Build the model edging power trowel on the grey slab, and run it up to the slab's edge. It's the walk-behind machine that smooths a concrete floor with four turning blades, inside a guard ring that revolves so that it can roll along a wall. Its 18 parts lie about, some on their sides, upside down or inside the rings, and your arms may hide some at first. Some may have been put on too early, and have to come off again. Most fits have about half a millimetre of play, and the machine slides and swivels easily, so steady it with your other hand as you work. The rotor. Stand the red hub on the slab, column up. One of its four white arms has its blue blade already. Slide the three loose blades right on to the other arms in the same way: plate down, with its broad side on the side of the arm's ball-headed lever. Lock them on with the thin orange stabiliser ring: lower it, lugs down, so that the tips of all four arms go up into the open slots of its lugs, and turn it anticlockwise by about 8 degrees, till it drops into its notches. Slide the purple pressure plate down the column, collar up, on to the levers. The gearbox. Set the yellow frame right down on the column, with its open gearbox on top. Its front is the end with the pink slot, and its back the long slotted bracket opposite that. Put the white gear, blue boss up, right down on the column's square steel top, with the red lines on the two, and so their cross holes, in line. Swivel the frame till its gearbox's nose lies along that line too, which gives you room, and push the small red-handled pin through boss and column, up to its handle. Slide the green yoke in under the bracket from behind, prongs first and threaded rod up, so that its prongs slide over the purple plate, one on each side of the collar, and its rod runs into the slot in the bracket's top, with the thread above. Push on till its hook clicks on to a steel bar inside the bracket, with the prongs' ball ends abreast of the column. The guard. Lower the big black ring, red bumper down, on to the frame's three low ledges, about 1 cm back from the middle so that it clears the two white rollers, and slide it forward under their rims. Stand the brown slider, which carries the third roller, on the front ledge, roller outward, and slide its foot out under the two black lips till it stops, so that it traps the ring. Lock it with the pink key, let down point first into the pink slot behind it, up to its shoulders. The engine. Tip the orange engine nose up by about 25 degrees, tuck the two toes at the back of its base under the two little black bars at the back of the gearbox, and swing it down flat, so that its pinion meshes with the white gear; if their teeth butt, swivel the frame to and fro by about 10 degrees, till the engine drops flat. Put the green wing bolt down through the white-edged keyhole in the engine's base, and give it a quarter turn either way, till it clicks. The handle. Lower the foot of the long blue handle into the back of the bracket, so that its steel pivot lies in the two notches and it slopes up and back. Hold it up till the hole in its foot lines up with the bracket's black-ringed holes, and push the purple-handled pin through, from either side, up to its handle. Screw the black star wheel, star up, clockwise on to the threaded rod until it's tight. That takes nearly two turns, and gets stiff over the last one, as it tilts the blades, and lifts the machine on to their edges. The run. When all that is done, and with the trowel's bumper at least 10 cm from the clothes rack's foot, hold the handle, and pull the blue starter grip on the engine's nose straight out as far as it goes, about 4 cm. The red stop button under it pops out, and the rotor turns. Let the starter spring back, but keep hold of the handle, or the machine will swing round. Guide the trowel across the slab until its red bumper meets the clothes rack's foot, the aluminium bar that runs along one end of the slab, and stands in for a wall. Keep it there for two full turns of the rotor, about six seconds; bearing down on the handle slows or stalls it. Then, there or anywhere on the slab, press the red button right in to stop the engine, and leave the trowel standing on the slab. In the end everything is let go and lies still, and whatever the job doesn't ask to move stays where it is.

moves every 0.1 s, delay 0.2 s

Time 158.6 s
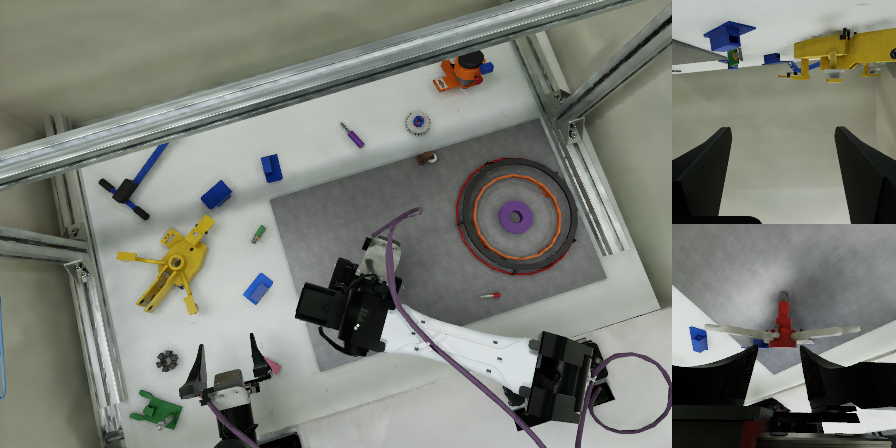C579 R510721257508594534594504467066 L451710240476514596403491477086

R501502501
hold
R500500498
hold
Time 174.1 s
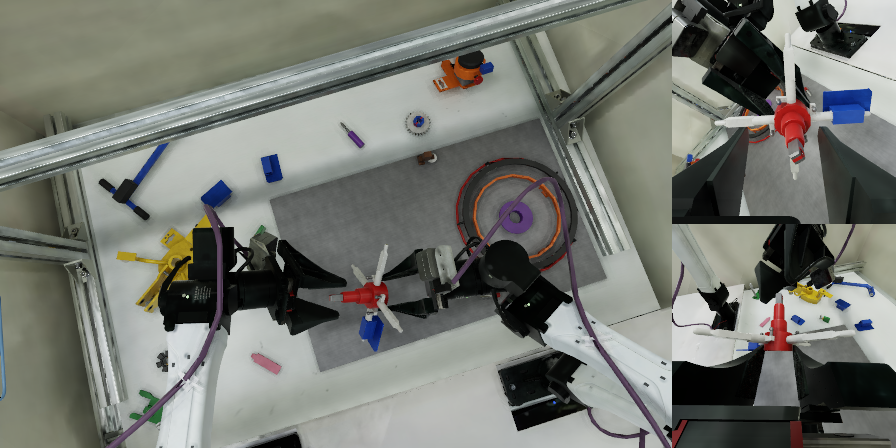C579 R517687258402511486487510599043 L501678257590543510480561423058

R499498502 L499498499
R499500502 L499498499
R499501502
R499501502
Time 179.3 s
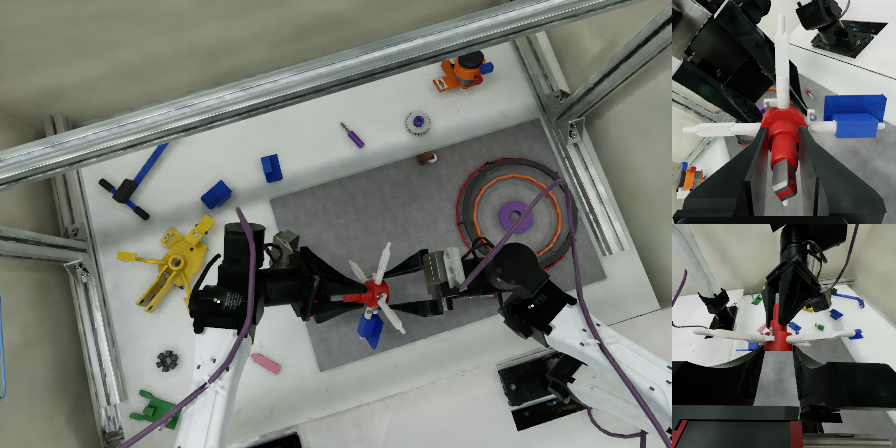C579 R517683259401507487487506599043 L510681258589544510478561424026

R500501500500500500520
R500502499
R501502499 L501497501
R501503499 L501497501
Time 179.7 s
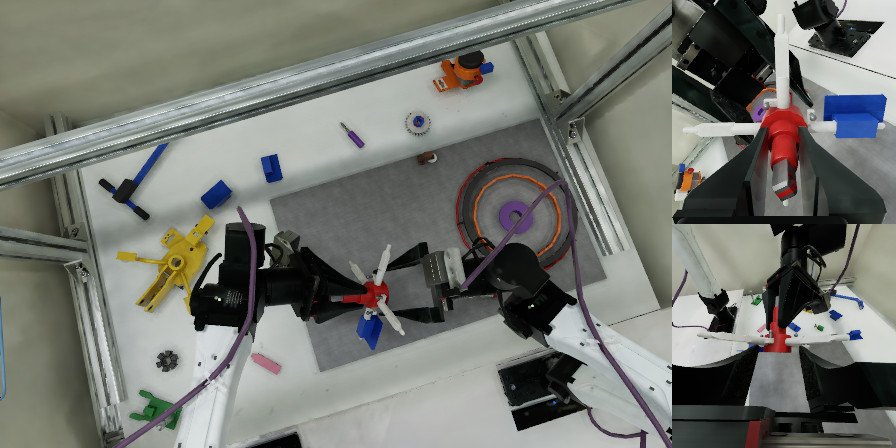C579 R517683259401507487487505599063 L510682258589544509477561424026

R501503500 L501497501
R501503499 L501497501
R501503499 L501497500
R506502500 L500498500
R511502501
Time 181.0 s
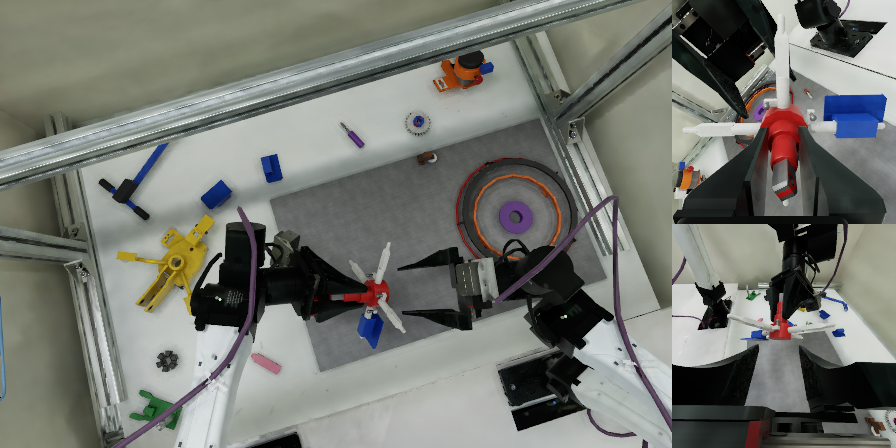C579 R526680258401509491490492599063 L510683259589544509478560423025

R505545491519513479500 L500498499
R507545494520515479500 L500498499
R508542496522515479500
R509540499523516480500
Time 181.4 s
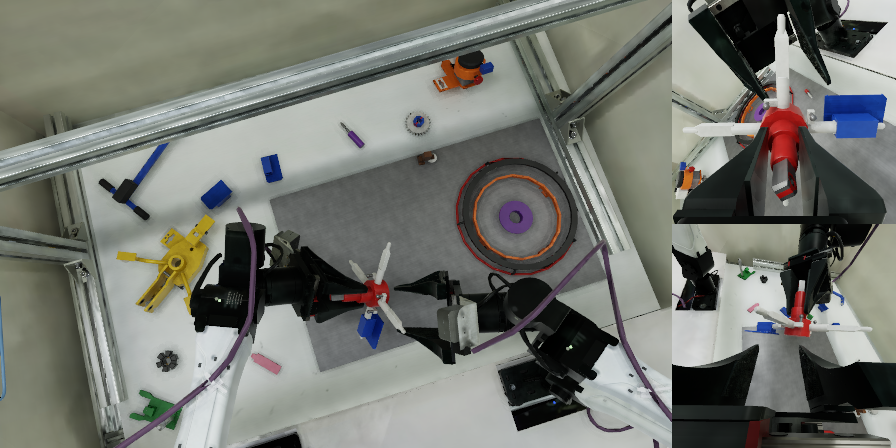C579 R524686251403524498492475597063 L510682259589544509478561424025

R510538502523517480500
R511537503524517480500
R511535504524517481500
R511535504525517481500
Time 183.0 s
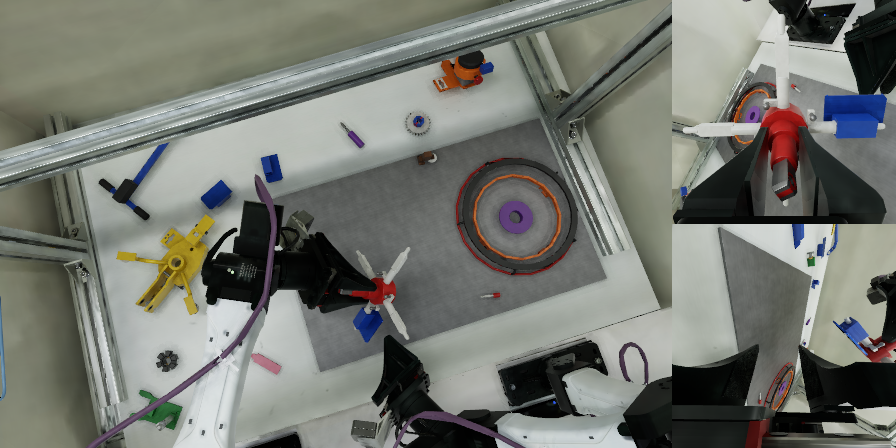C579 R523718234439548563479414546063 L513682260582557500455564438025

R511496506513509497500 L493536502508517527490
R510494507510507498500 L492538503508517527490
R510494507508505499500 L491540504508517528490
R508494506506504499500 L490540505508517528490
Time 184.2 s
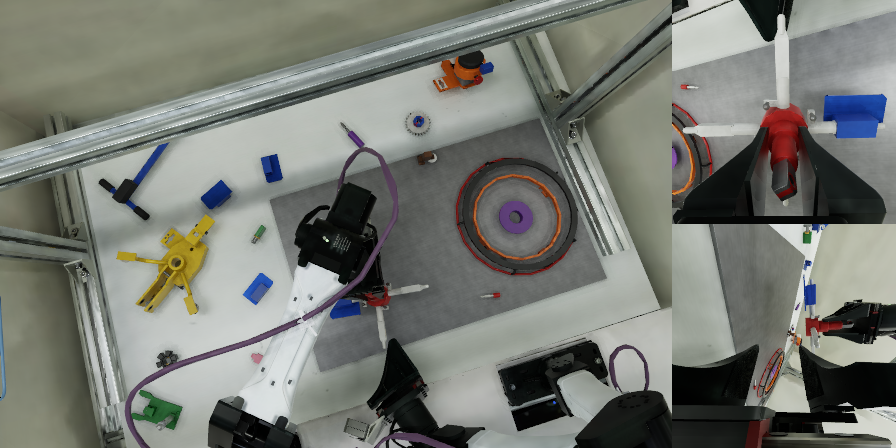C579 R525718235450540577476408532063 L516705260533594490406532489025

L486539515510512523490
L484536514508509520490
L483533512506506517490
L483530510505505516490
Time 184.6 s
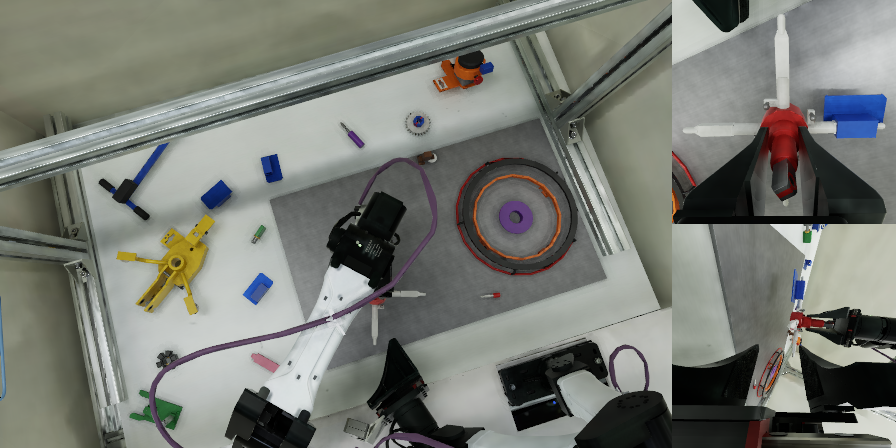C579 R525718235450540577476408532063 L517713261517598496402518505025

L485528509504505515490
L486526509504505514490
L487523508503504512490
L486523507503503512490
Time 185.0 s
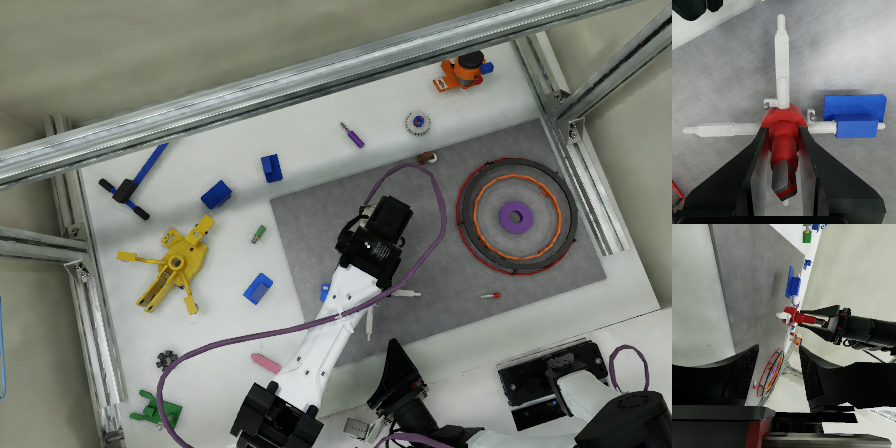C579 R525718235450540577476408532063 L516718262511599499401511510025

L486523507502502511490
L486523506502502511490
L486520506502502510490
L486518505501501510490
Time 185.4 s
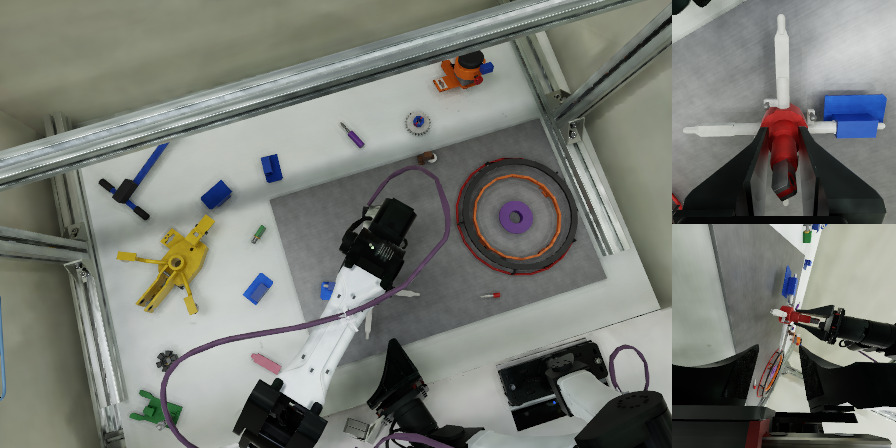C579 R525718235450540577476408532063 L517720262509600500401509512025

L487516505501501510490
L487514505501501510490
L487514505501501510490
L487514505501501510490
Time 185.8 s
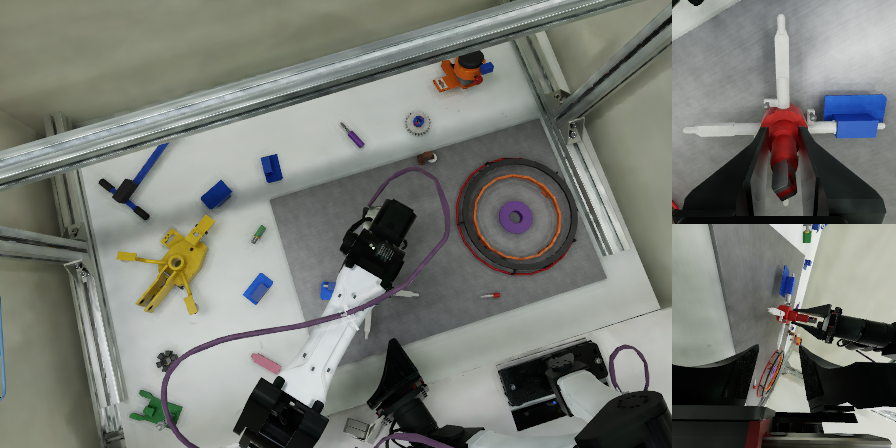C579 R525718235450540577476408532063 L517721262509600500401509513025

L488512505501501509490
L490507504502501507490
L493501504502501504490
L496498503502500502490
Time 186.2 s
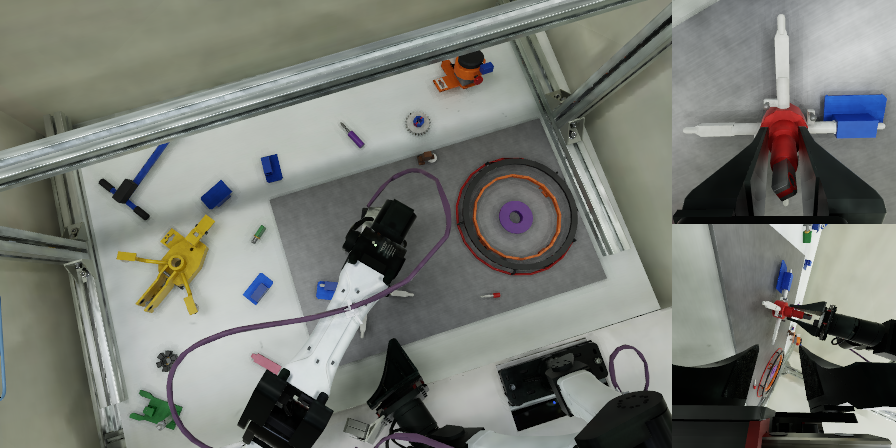C579 R525718235450540577476408532063 L515725263503600499401503513025

L499498502
L500497501
L501497501
L501497501
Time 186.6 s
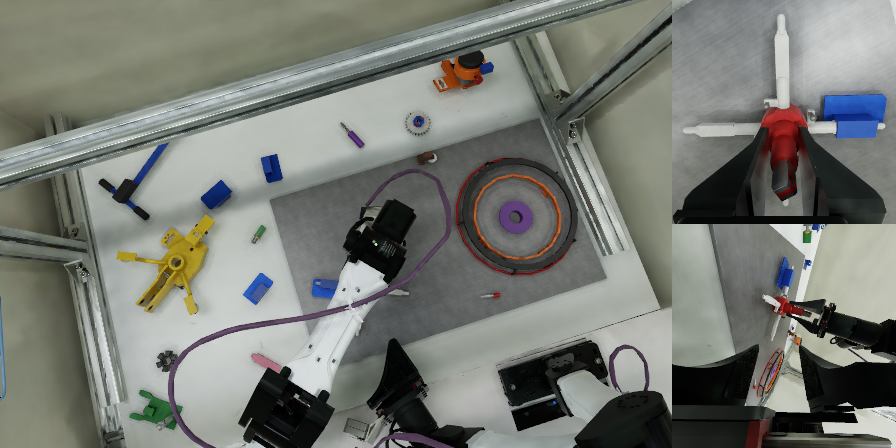C579 R525718235450540577476408532063 L513726264500600501401500514025

L501497501
L502498501
L502498501
L501498501
L501498501
L501498501
L501498501
L501498501
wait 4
L500501500
L500503499
L500506499
L500508498
L499510497
L499511495
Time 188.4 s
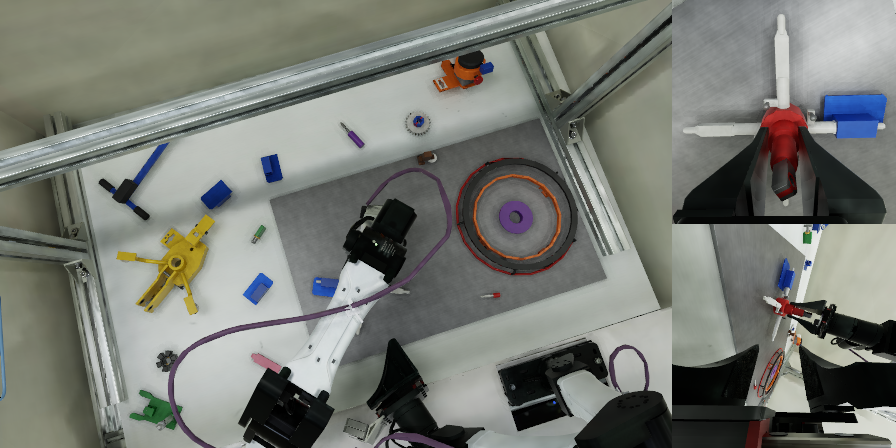C579 R525718235450540577476408532063 L513725264500600502401500514025

L498510494
L498508494
L498507494
L498507494
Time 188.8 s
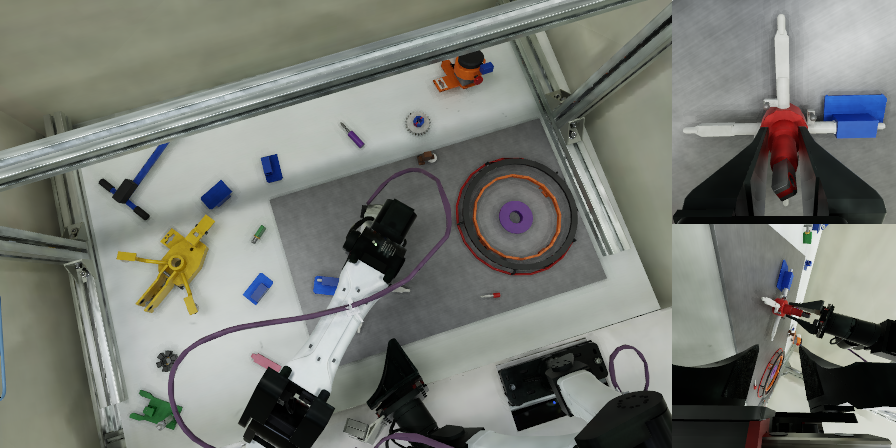C579 R525718235450540577476408532063 L514726265501600503401500514025

L498505494
L499503496
L499502497
L499502497
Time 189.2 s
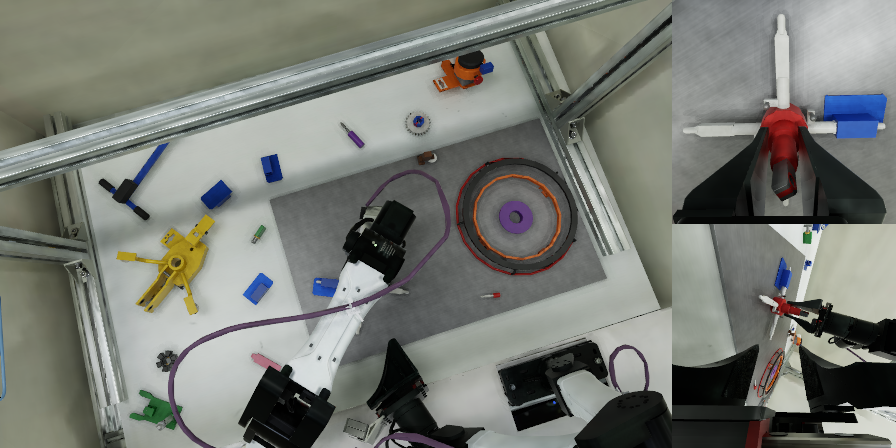C579 R525718235450540577476408532063 L513728264500600502401500514025

L499502498
L499502498
L499502498
L500502498
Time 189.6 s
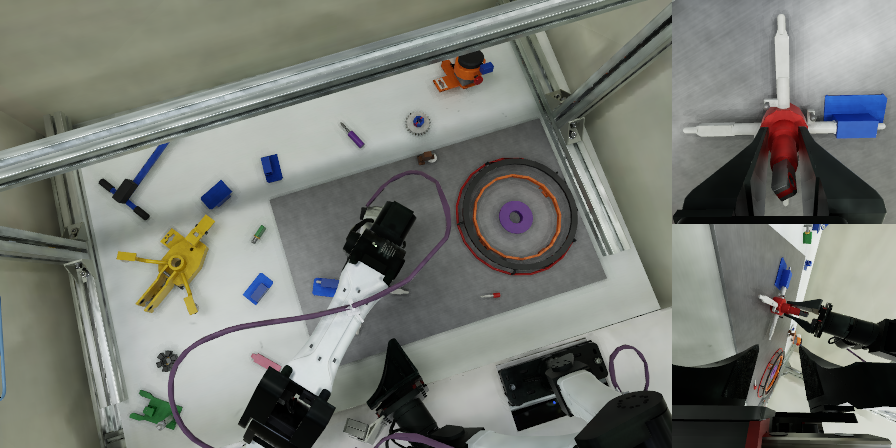C579 R525718235450540577476408532063 L513728264500600502401500514025

L500502498
L500501499
L501500500
L501499501
L502498502500500500490
L502498502500500500516
L502498502500500500516
L502498502500500500515
L502498502
L502498502
L502499503
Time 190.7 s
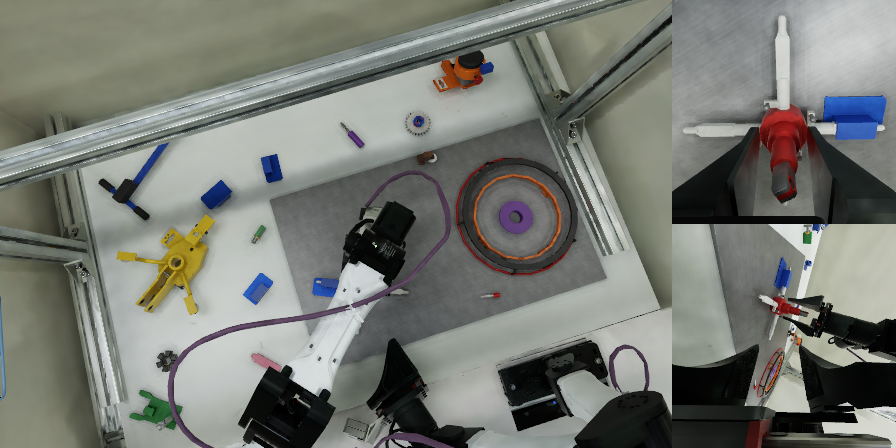C579 R525718235450540577476408532063 L513728264500600502401499513040

L502499503
L501500502
hold
L500498500
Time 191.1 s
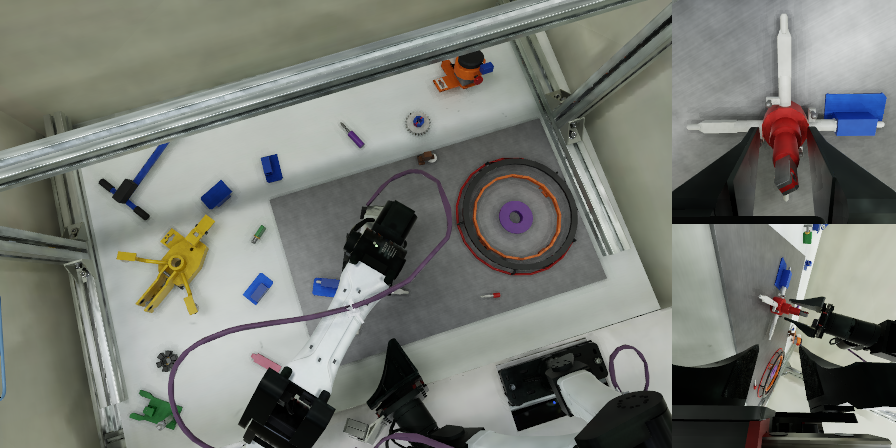C579 R525718235450540577476408532063 L514727264500600503401500513040

L500493500
L500481499
L499470499
L498460497
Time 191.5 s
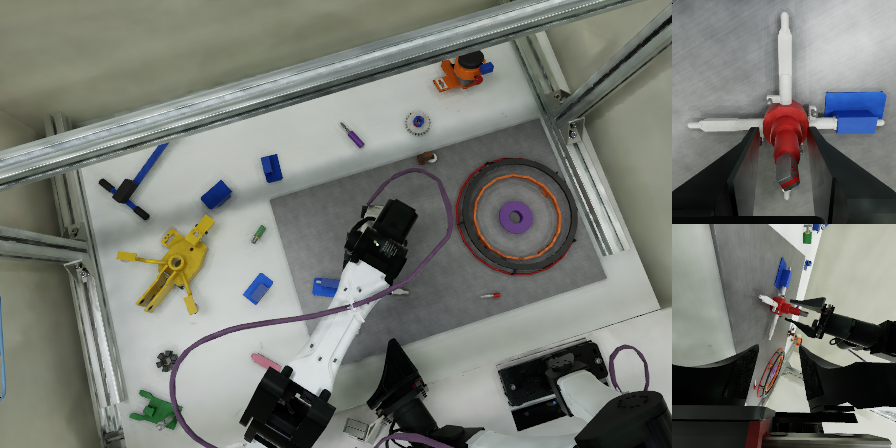C579 R525718235450540577476408532063 L514726265500600503401500513040

L497453495
L495460493
L493470491497501502500
L481488490494503503509
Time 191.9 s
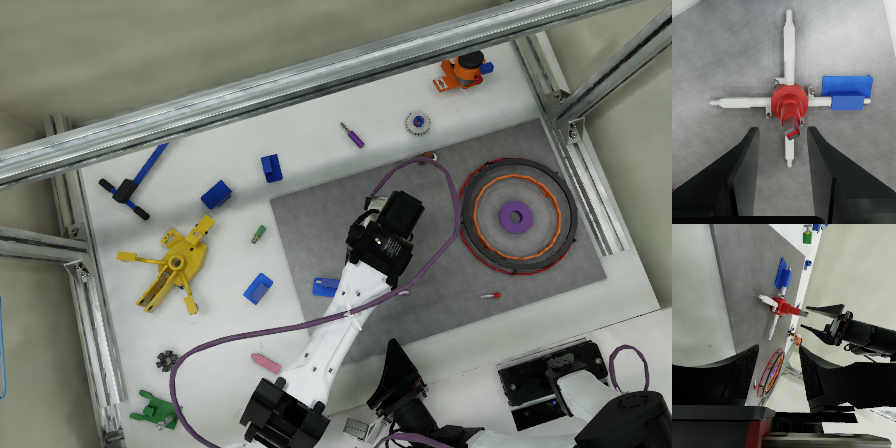C579 R525718235450540577476408532063 L515714267502600506401501514040

L471499491493506504509
L459507494492510504507
L450510496491513504500
L445509497492514504500
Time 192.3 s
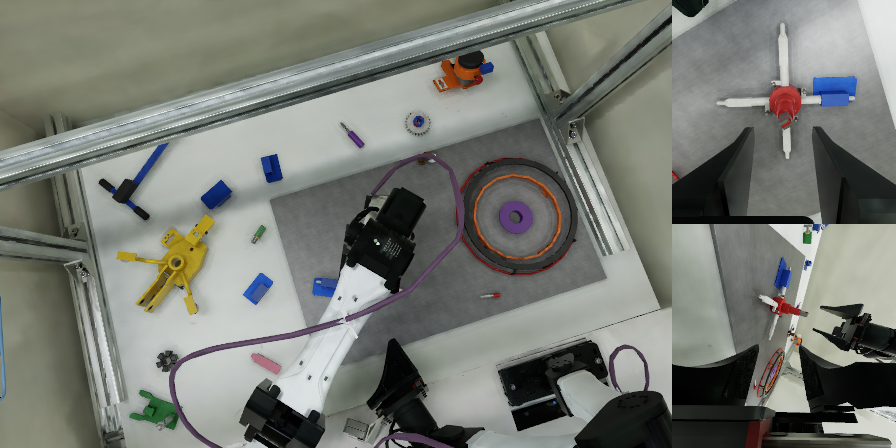C579 R525718235450540577476408532063 L513709265500600503401500517049

L446507497493516503500
L448507495493517503500
L449506496495518503500
L460501497497515502500
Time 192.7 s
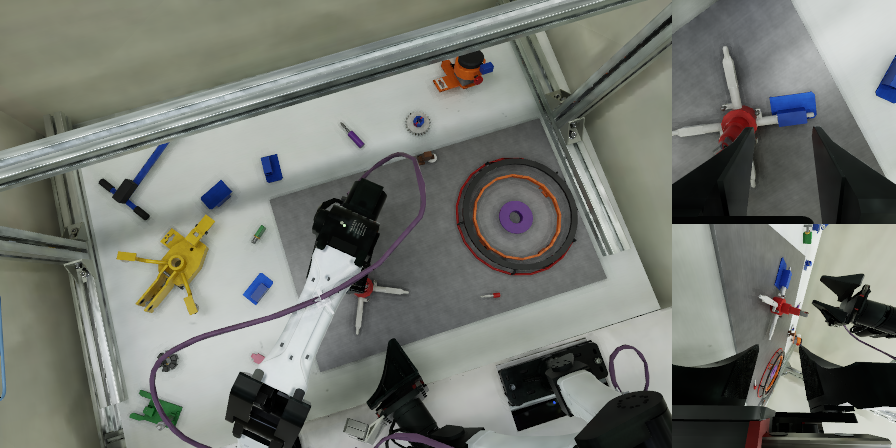C579 R525718235450540577476408532063 L498714264496600492404498527049

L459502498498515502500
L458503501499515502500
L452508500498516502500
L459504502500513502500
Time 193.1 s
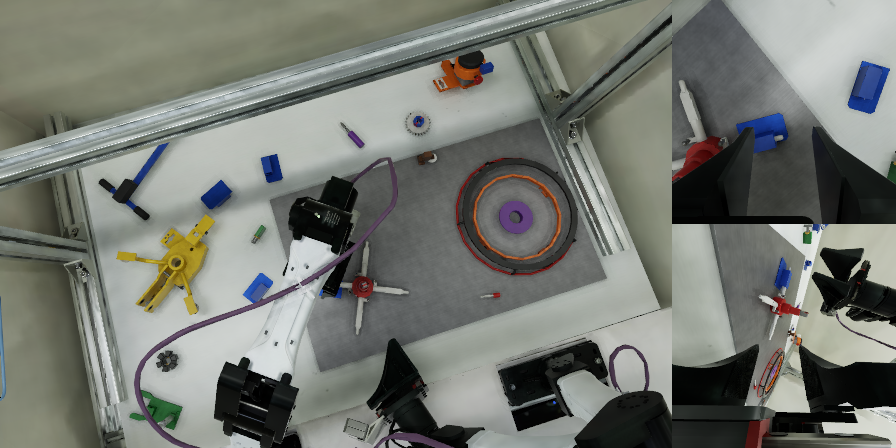C579 R525718235450540577476408532063 L487718263493598484408500539049

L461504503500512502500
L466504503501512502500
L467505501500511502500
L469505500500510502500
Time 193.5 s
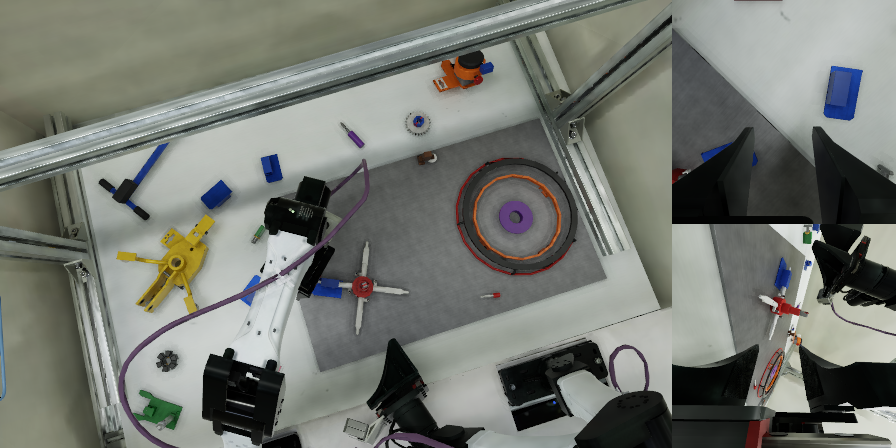C579 R525718235450540577476408532063 L476723263490597480413501548049

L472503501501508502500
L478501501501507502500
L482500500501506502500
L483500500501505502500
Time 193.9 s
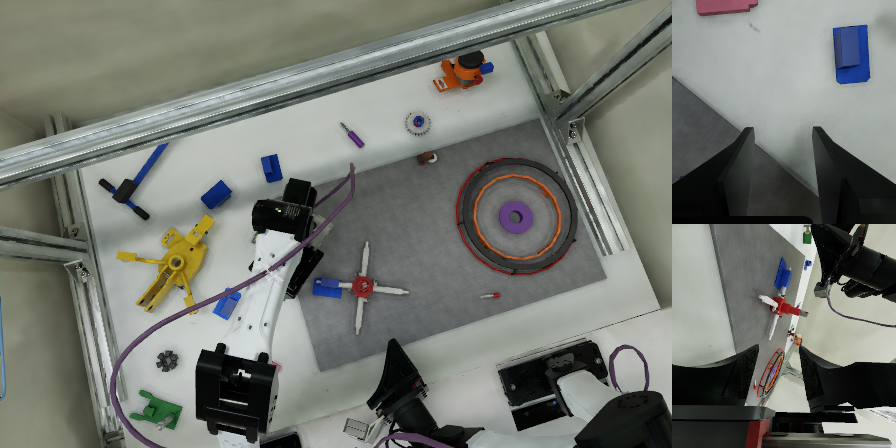C579 R525718235450540577476408532063 L470726263488597479417502555049

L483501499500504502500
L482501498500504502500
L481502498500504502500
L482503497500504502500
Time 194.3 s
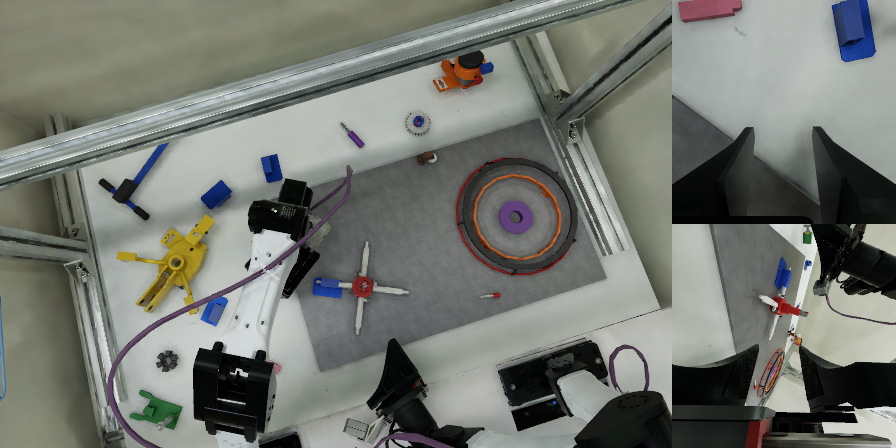C579 R525718235450540577476408532063 L468727264487597479419501559049

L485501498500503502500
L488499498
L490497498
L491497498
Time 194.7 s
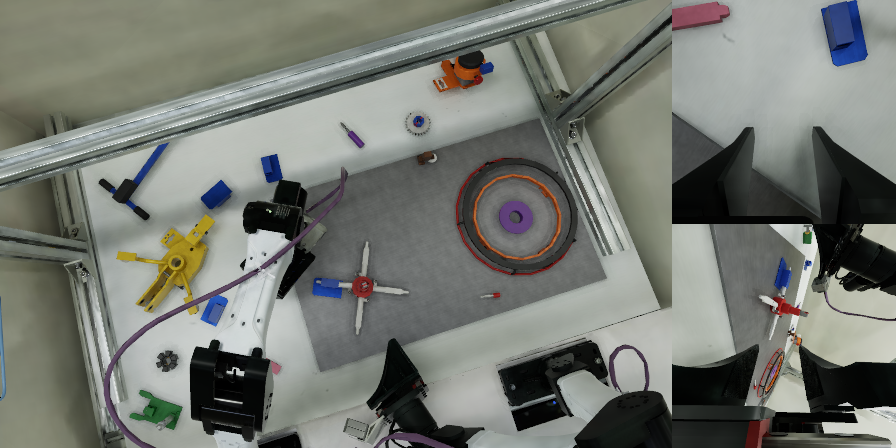C579 R525718235450540577476408532063 L465728264486597479421502561049

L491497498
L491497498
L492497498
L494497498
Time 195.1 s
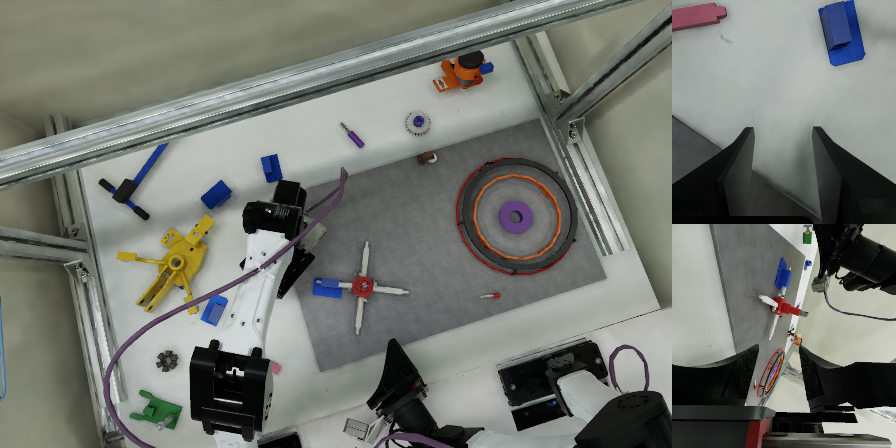C579 R525718235450540577476408532063 L465728264485597479421501561049

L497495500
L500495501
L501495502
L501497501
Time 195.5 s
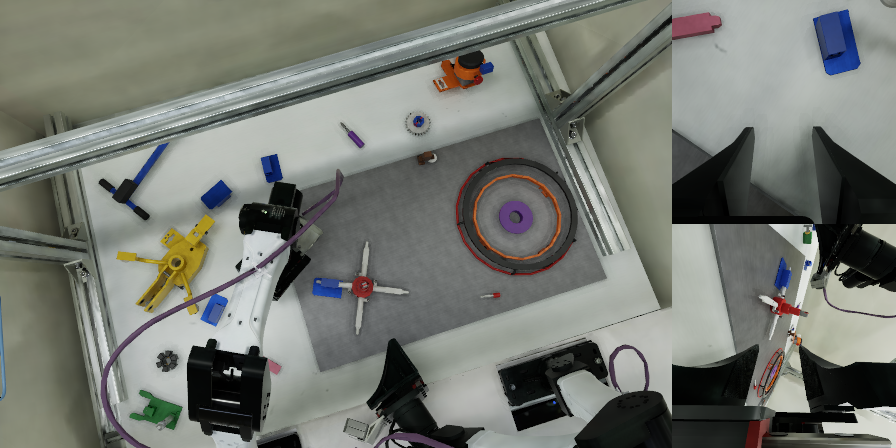C579 R525718235450540577476408532063 L463728263484596478421501562049

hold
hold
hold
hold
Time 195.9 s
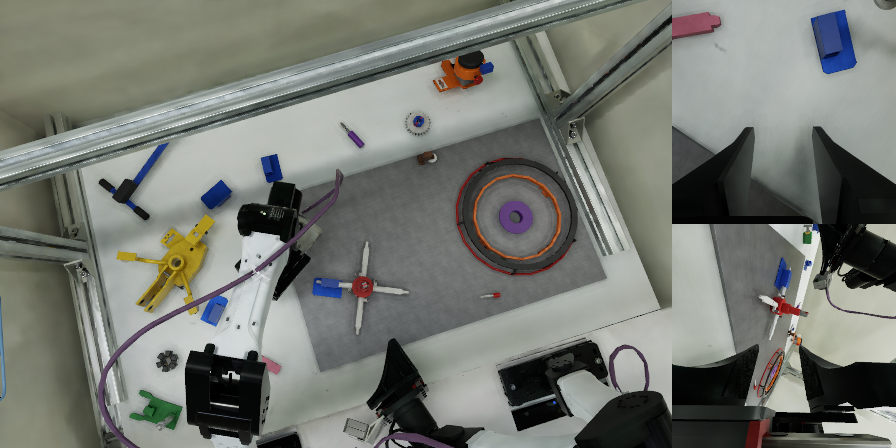C579 R525718235450540577476408532063 L463727263484597479421500562049

L499498499502496501519
L496497497503492503519
L493494495506485505514
L490491494509480506500
L488491494511476507500
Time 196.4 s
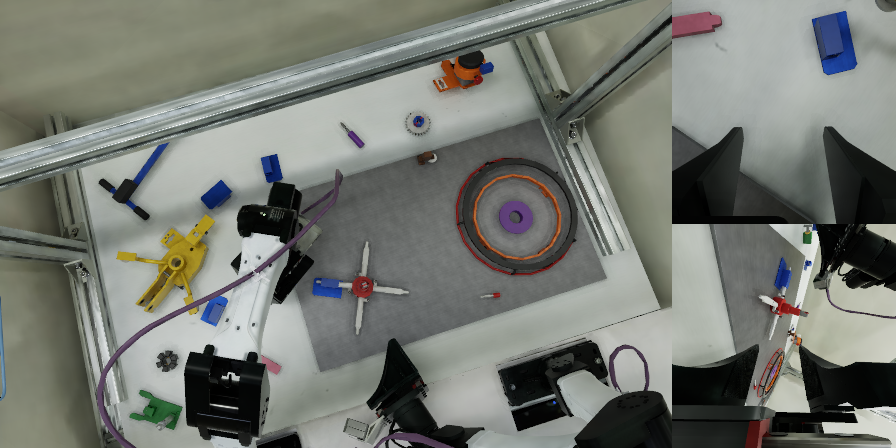C579 R525718235450540577476408532063 L462727263483597480420499560068

L488492495513474507500
L489494497513474507500
L490496497513473507500
L490498498514473507500
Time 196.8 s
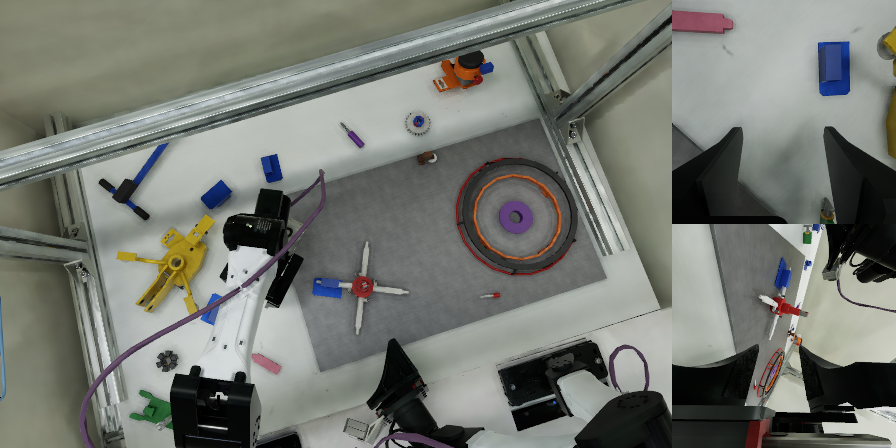C579 R525718235450540577476408532063 L459724260482597486410489543068

L490499498514473507500
L489499498514473507500
L489499500515472507500
L489500500515472506500
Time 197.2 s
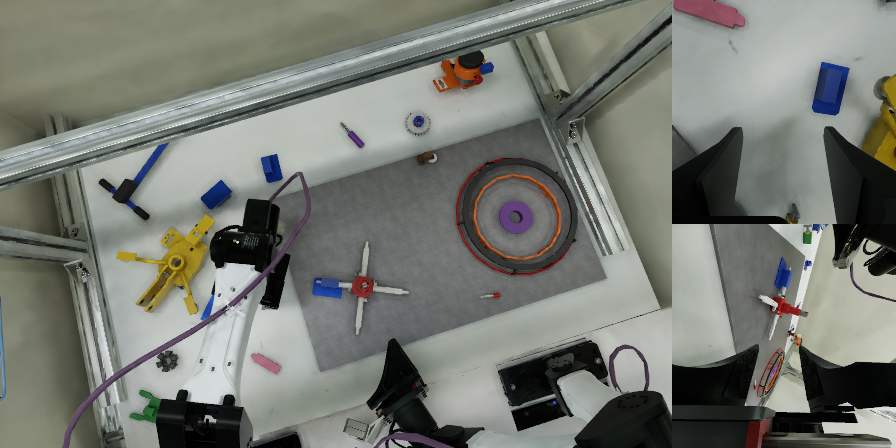C579 R525718235450540577476408532063 L456722258478597492404480520068

L489501500515472506500
L489502501516472505500
L489503501516472505500
L489504501516473505500
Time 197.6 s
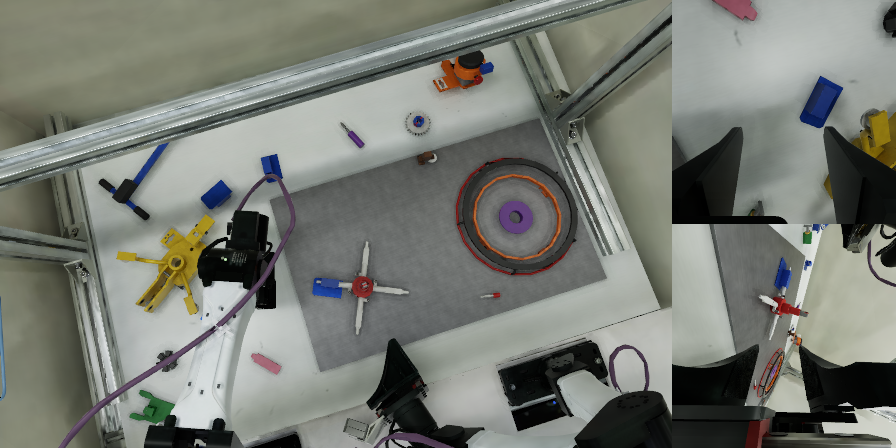C579 R525718235450540577476408532063 L453722255475597498403475494068

L489504502517473505500
L489504502517473505500
L488504503517472504500
L488504504517472504500
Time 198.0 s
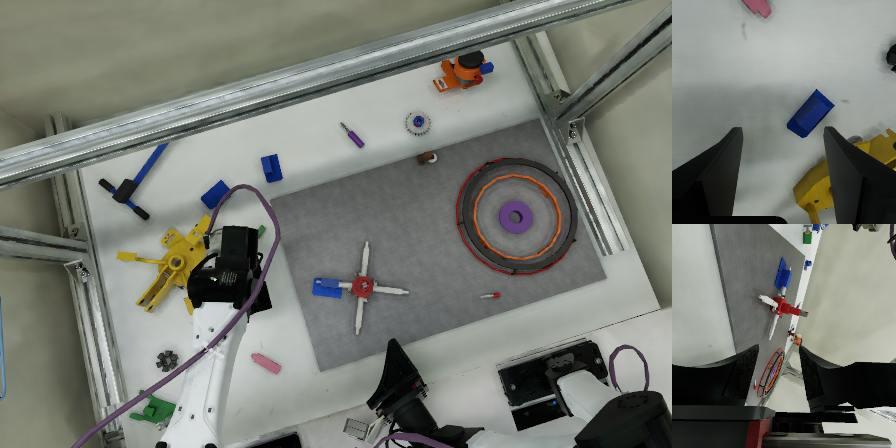C579 R525718235450540577476408532063 L451722253471596504409474468068

L487506504517472504500
L487507503517473504500
L487507503518473504500
L486506504519473504500
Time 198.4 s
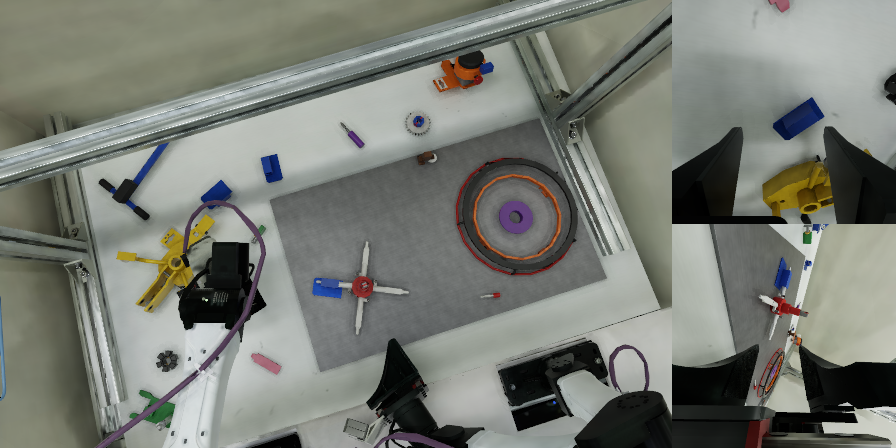C579 R525718235450540577476408532063 L448723251467594510420477444068

L486506505518473503500
L488504507515479503500
L489504508513481503500
L490505507513482503500
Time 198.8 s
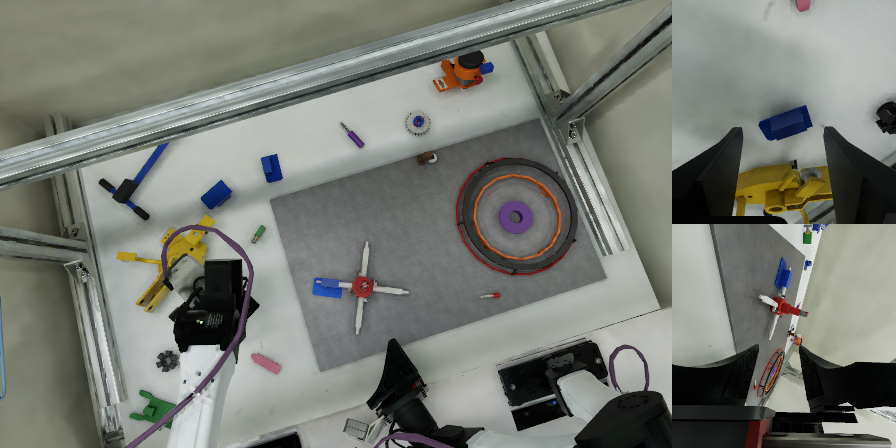C579 R525718235450540577476408532063 L446725249463592515435485425068

L490506505512483503500
L489506504512483503500
L488505505512483503500
L490504506510487502500
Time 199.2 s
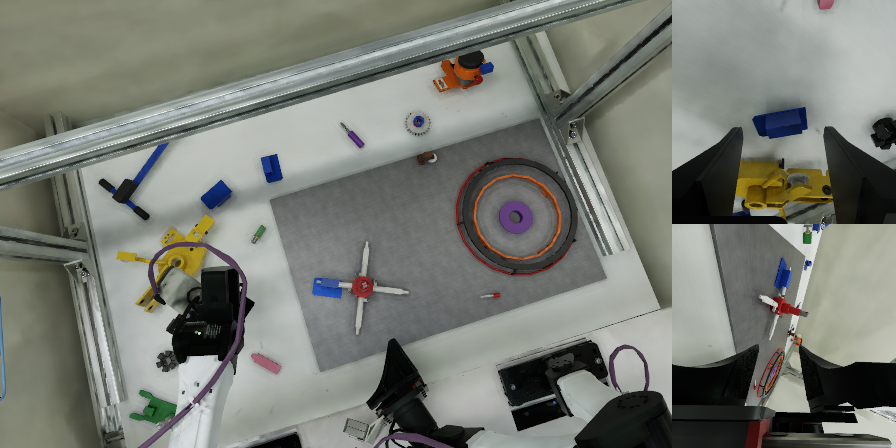C579 R525718235450540577476408532063 L444726248460590517447492416068

L492502506507491502500
L493501507505494502500
L494501507504496502500
L494501505503496503500
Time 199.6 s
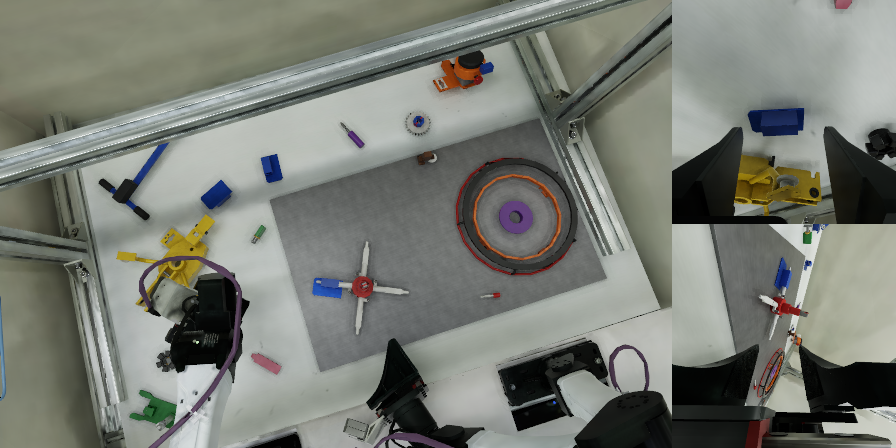C579 R525718235450540577476408532063 L443727248458589520455498411068

L495502504502497503500
L496501503501497502500
L497502502
L499502501
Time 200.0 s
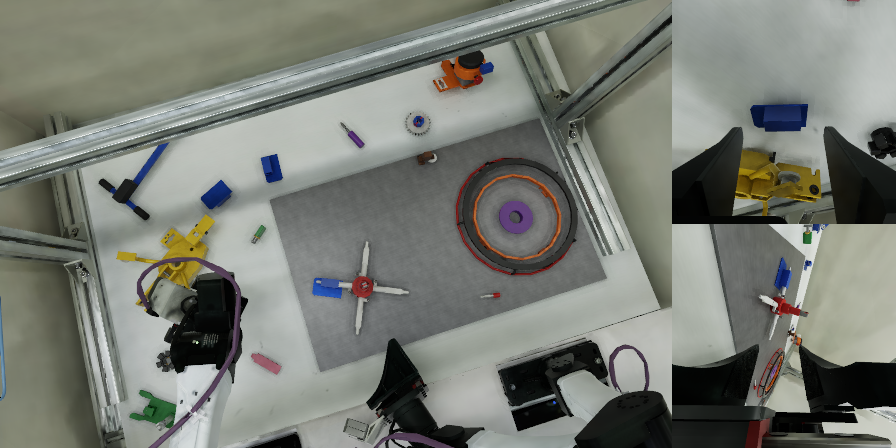C579 R525718235450540577476408532063 L442727249456587521457500410068

L499503501
L500503500
L500503500
hold
